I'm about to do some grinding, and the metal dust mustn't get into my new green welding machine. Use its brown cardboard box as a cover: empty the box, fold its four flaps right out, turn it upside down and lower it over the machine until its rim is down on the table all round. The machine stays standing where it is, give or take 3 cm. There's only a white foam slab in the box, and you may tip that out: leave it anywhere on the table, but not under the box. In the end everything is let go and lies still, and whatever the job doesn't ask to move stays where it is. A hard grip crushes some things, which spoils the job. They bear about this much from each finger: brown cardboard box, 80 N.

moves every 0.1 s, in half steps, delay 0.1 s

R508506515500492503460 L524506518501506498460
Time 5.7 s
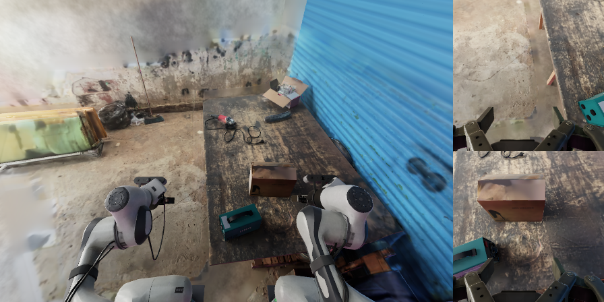C545 R589691356499587549600504496088e569647206 L423693357500588547600499501088e440647207

R518514531500484503460 L547512537501512496460
R527518546500478506460 L570518553502518494460
R521516544500480506460 L568518549501516493460
R519514549499480504460 L573520553500518494460
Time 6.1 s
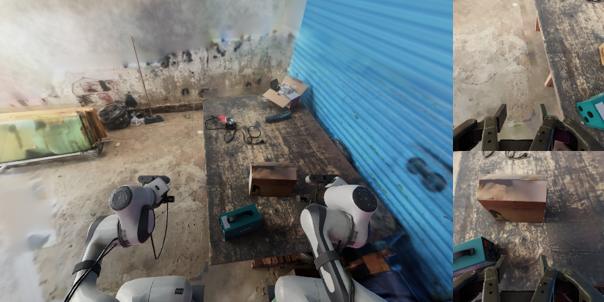C545 R592693359494587550600505502050e572644208 L427694361503588548600498497051e438644209

R519510552499478504460 L576518556501518493460
R524506559500474506471 L582514561501520493467
R519502549499480504486 L568510549501518493484
R522504552500478506495 L570508553500518494492
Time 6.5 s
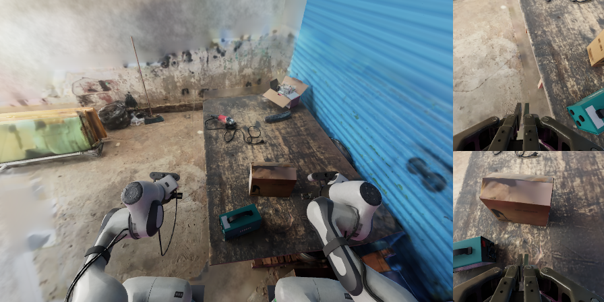C545 R595696365487586549599507513003e578638215 L437698368510587548599495489004e433638215

R522504555500478506500 L573506559501520493500
R524506559502474507500 L581506565501522493500
R517502551500480506500 L569506555501518493500
R519504555500480506500 L570508556498518493500
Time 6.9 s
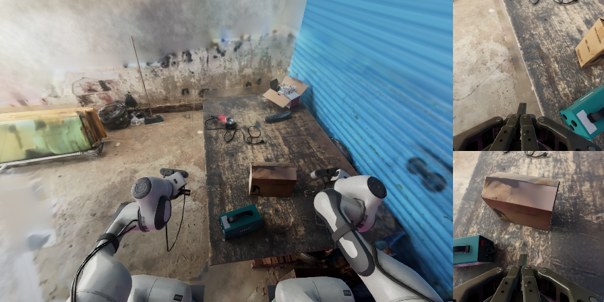C545 R599699370480586547597510523000e585633223 L446700374516586548598493481000e429632223

R519504558500478506500 L572508560499518492500
R524506562502476507500 L580508567501522490500
R520504554502480504500 L565506557501518493500
R522504555502480504500 L568510559501518493500
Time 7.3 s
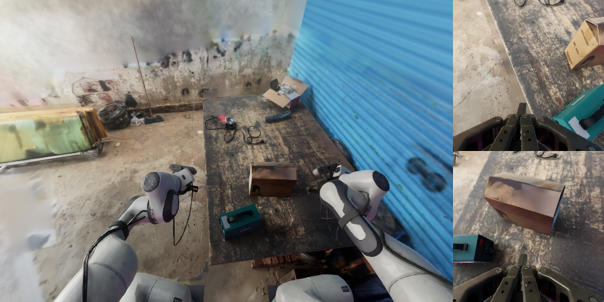C545 R603702376473585545593512533000e592629232 L456703381522585547596490473000e426627233

R523506556502478504500 L571510562501518493500
R525506560502476507500 L580510567502522491500
R521504549500480506500 L565506557501518493500
R520504551498480506500 L566508561501518493500
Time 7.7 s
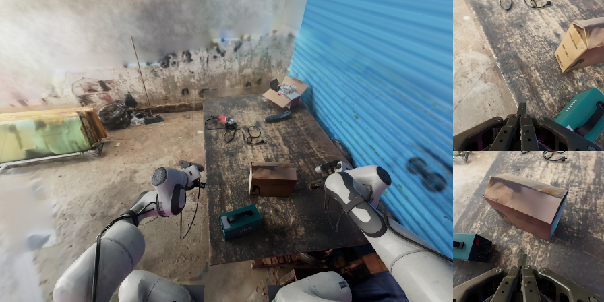C545 R606704383467584543589514543000e597626241 L465705388528584546593488465000e425622244

R522504552499478504500 L571508565501518493500
R523506556499474507500 L580510570502520491500
R520504548499478504500 L566508558501516493500
R523504551499478504500 L568510562502516494500
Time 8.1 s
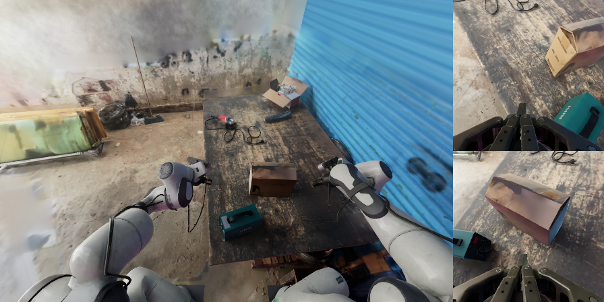C545 R610707389460583539584516552000e600623252 L474707395535583543589485457000e426619256

R523504553499478504500 L571510565502518494500
R525506557500474506500 L580510570504520493500
R524504549500480503500 L565508560502516494500
R527504552500480500500 L567510564502516494500
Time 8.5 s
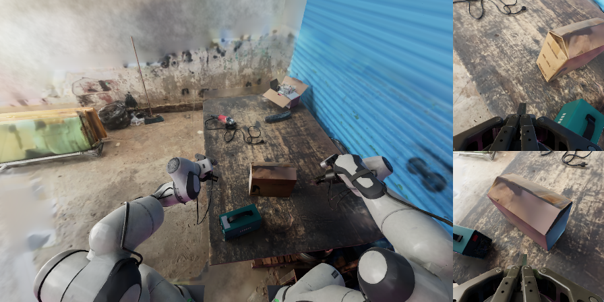C545 R613709395452581535577519561000e600622265 L484709402541582540585483450000e429618267

R523496548500482497500 L571512568504516493500
R521500544500482497500 L556506555504514495500
R525500547500480494500e562528547 L562508557504516495500
R512494544501482498500e587532515 L548504545503512497500
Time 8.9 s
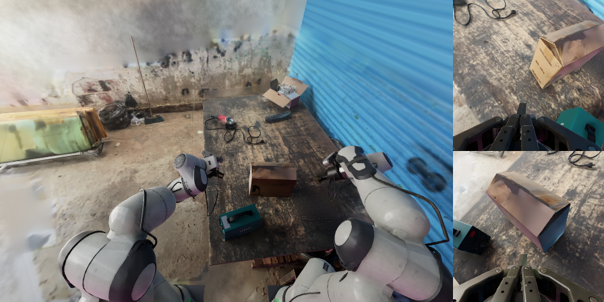C545 R617712400450581530572520567000e595621280 L492712409545580538581481444000e434618277

R510500545502480510500 L560504550502514494500
R515508547503478518500 L570508556501518493500
R522512555504476524500 L581510565502520491500
R517508551504482524500 L568510559501518493500
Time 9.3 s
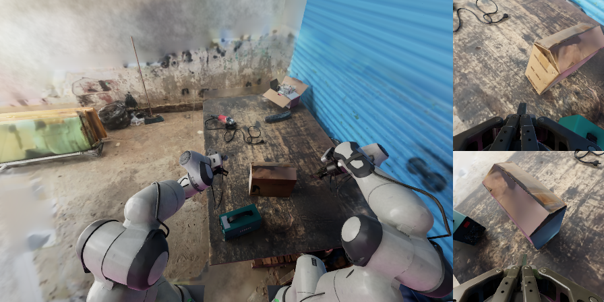C545 R620713405452584524565516574000e603624284 L499713414550579536576480439000e440619284

R518512557504482524500 L571512562502518494500
R519512558502480520500 L574514565502518494500
R523512563499476517500 L583512569502520491500
R516506555500480516500e587592558 L570508559502516491500
